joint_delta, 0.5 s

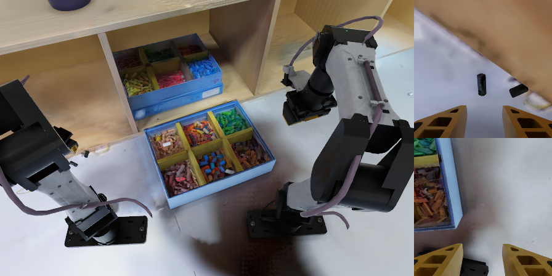R joints -13 72 69 -80 -4 -27, 212 -268 186, 13 4 -99, 25 -97 0, 34. L joints 39 87 50 -50 8 -20, 207 369 51, 12 -7 -99, 85 -51 13, 29. Camera -207 -5 710, 57 -4 -82, -5 -100 1

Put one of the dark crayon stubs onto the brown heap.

R278566596501519661501 L507508492503503496499
